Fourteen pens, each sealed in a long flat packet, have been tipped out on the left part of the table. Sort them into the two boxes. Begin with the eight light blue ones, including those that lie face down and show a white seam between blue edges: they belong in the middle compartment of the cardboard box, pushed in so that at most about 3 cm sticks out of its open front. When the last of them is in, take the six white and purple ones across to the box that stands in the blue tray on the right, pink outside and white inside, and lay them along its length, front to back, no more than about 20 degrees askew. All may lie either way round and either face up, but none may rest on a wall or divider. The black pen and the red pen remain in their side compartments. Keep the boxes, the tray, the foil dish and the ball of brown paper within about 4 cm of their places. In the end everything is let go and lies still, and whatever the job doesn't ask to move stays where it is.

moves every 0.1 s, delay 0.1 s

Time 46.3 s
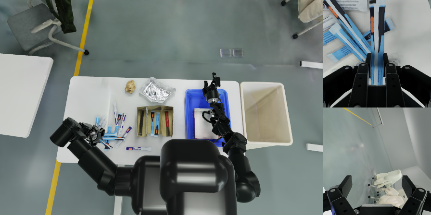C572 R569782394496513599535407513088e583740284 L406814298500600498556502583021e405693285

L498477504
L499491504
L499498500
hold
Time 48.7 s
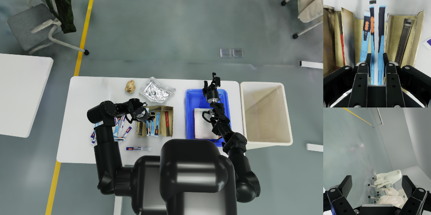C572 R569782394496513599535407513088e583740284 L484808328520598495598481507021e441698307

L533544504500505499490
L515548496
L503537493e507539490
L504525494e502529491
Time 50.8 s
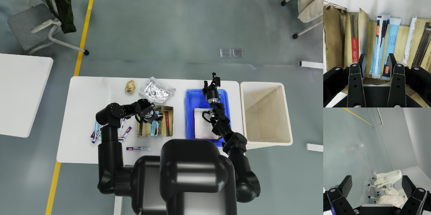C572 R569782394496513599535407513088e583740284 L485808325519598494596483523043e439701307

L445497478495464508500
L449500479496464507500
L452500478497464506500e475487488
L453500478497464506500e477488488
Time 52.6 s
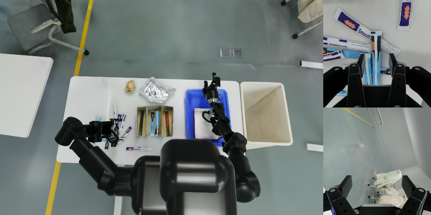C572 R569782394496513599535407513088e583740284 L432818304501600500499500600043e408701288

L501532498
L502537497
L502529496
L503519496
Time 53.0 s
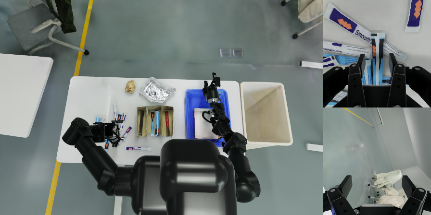C572 R569782394496513599535407513088e583740284 L431830304500600500499500600043e410708290

L502511499
L502508499
L502504499499500500460
L502502500499500500460
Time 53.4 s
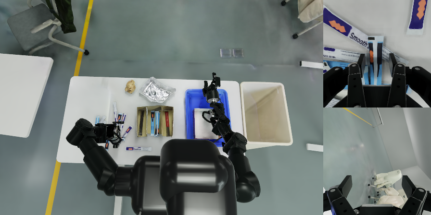C572 R569782394496513599535407513088e583740284 L432833303500600499499501600030e412712290

L501501501500500500471
L501501501501500500481
L501500501501500500481
L501500501500500500481
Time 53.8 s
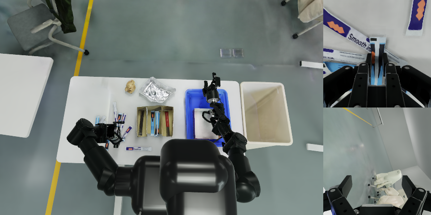C572 R569782394496513599535407513088e583740284 L432833303500600499499501600020e412712290

hold
L501490501
L501480501
L498459502
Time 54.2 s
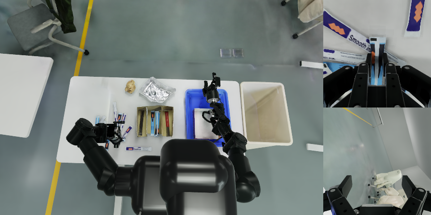C572 R569782394496513599535407513088e583740284 L433830303501600499499501600020e411708289

L497444501
L497447505
L496456506
L497476503
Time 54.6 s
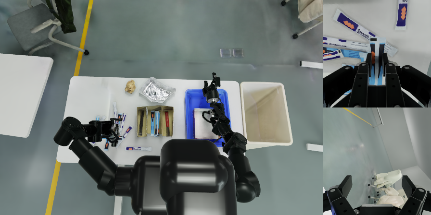C572 R569782394496513599535407513088e583740284 L433810303501600498499502600020e406696287

L498492503
L498499500
L498499499
L498499499
hold
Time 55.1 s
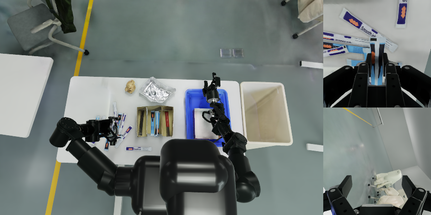C572 R569782394496513599535407513088e583740284 L432808304501600499499501600020e406692286

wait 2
L512500503500508500490
L525500507499515500490
L539499510498525499490
L543499513497533499490
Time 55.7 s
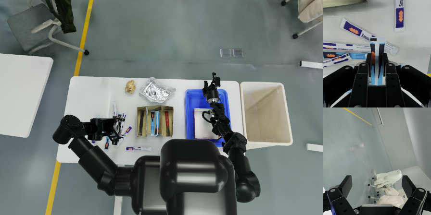C572 R569782394496513599535407513088e583740284 L440808305500600497519503598020e411692291

L543499514497537498490
L541499514498537498490
L538499512498536498490
L537499511497537497490e546492522
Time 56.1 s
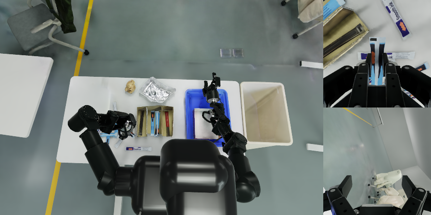C572 R569782394496513599535407513088e583740284 L456808308500600493566505575020e425692301

L537499511497537497490e549491520
L540497515499537497490
L543498513498537496490
L545499512497536496490
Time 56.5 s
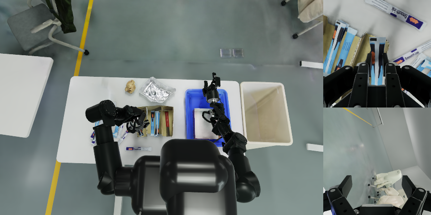C572 R569782394496513599535407513088e583740284 L471807312500599488595504531020e442692308

L547515513499527497490e548518506
L546532513499518498490e548534502
L528542503499510499490
L511544496499503499490
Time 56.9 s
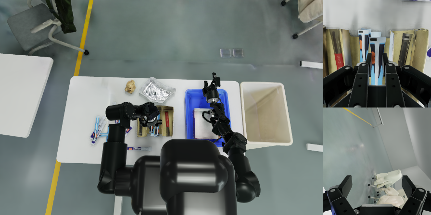C572 R569782394496513599535407513088e583740284 L486817317500599488600500503020e456700309

L502534493
L503523494
L502511496499500500514
L501504497500500500510
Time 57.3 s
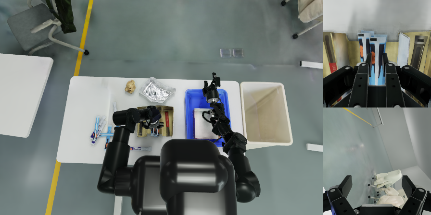C572 R569782394496513599535407513088e583740284 L486826316500599486600501503021e459710307

L501501499500500500508e495504499
Le495504499
hold
hold
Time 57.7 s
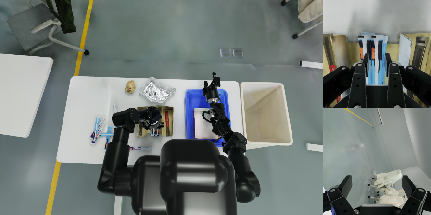C572 R569782394496513599535407513088e583740284 L486827316500599486600501503029e458711307

hold
hold
L501484500
L500469499
L484455502502491503515
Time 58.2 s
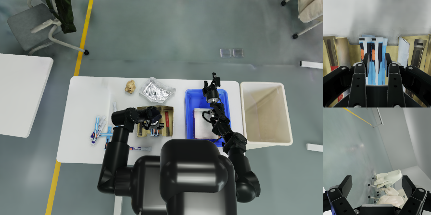C572 R569782394496513599535407513088e583740284 L487821314500599485600501503029e456706308

L467448501503483507515
L452466500504474511509
L445486499506467514500e484477498
L443498493506465515500e490486498
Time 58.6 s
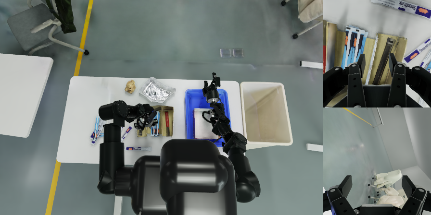C572 R569782394496513599535407513088e583740284 L469809314489599488591515539043e448693309

L451498495508467513500
L453499494509467512500
L452500492510466513500e486499498
L451502491511466513500e487502498
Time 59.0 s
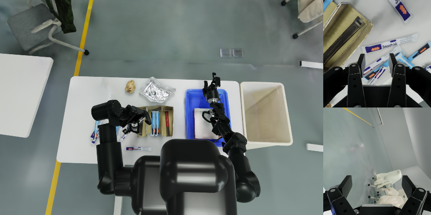C572 R569782394496513599535407513088e583740284 L449809313475596493556521580043e441691308

L452504493512467512500
L447512490513467511500
L443519488514467511500
L449519487511475509500e480521492
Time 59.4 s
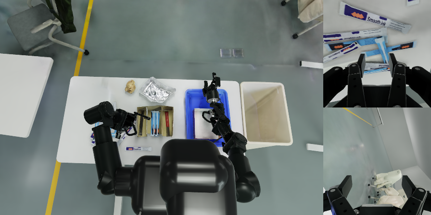C572 R569782394496513599535407513088e583740284 L428813312461592498510507599043e434695306

L459516488507483506500e489515495
L480509495504492502500
L493503498
hold
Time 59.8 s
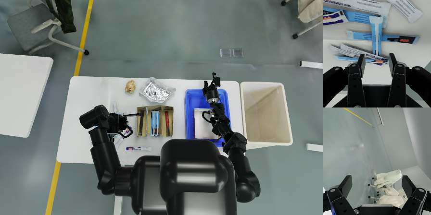C572 R569782394496513599535407513088e583740284 L417817310457590498495500600043e429701304

hold
hold
L500511499
L500521499
L501531498
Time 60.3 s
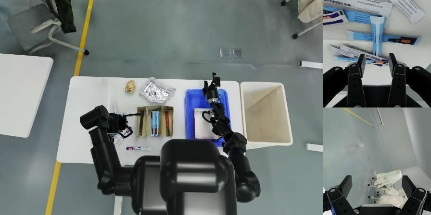C572 R569782394496513599535407513088e583740284 L416821310457590498495500600043e431704304

L502537498e523532501
L502529496e524525502
L506519499
L504511500
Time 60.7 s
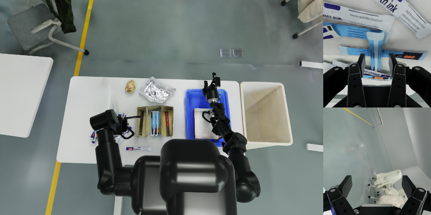C572 R569782394496513599535407513088e583740284 L417832310457590498495500600043e436713304

L501508498
L500505498499501500460
L500503499499501501460e511502502
L501501499500500500471e511500503
